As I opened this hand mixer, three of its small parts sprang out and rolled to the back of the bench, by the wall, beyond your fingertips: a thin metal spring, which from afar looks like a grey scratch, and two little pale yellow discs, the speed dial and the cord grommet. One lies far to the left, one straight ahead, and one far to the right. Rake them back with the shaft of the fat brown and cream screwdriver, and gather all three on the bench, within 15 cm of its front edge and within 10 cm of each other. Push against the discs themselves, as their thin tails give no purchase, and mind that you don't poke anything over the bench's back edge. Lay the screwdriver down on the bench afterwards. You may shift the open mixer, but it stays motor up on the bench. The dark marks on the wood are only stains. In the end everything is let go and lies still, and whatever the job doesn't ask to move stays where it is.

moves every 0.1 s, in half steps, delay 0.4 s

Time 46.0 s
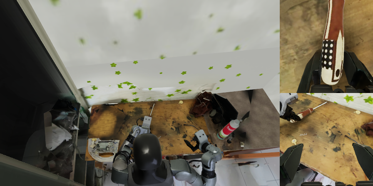C556 R572739339459557571587502549082e581736277 L509782369512587547596501474030e475745319

R500500500500500500475 L502498499498500501528
R500500500500500500485 L502498499498500501524
L497502499498500501507
hold
hold
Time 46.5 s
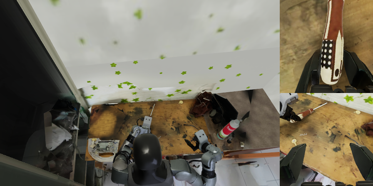C556 R572739339459557571587502549066e581736277 L510781369513587547596501473042e476745319

hold
hold
L500488500
L498476501
L500478500
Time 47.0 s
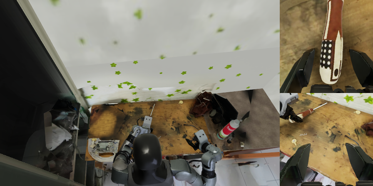C556 R572739339459557571587502549058e581736277 L510781369512588547596501473057e476745319

L500476500
Re505486485 L494474500503500497500
Re506482481 L492466501
R496498499 L490466502
R493498505503502501500 L480476499504500499500
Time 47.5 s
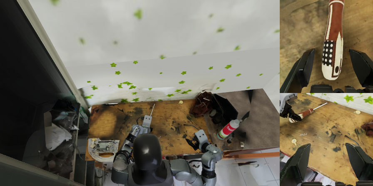C556 R572739339459557571587502549058e581736277 L509779369512588546596501473057e476744320

R491504505499504498500 L475482501506500498500
R488510507497506497500 L468486501508500497500e459502498
R485514505495506498500 L468490499506500498500e454500497
R483514506493506498500e506492500 L471492498505502496500
R488512502494504500500e506486494 L494494494502504495500
